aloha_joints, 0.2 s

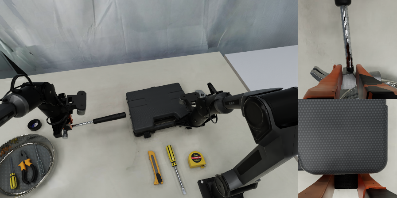R joints 2 93 -32 -2 18 4, 268 -280 31, 25 1 -97, 2 -100 0, 28. L joints -15 98 -64 -5 56 77, 309 180 124, 0 -5 -100, -100 3 0, 19. Camera -92 -15 717, 60 -15 -78, -21 -98 2
[-0.264, 1.709, -1.116, -0.093, 0.974, 1.350, 0.19, 0.033, 1.629, -0.551, -0.034, 0.316, 0.076, 0.28]

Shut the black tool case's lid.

[-0.264, 1.709, -1.116, -0.093, 0.974, 1.350, 0.00, 0.078, 1.639, -0.570, -0.066, 0.318, 0.140, 0.23]
